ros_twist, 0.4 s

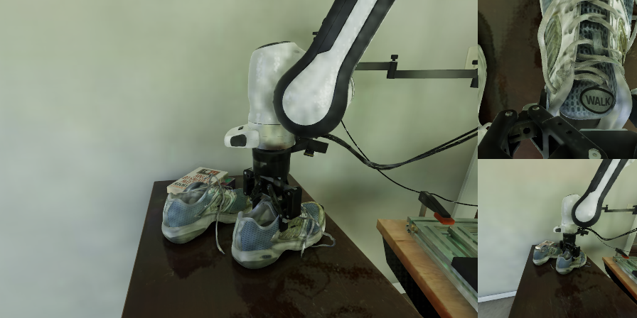R 436 -133 68, -1 0 -100, -66 75 0, 77. Camera 468 382 393, 6 -94 -34, -100 -6 0

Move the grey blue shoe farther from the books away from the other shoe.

twist: {linear: {x: 0.000, y: 0.000, z: 0.000}, angular: {x: -0.01, y: 0.01, z: 0.00}}
gripper: {position: 0.037}
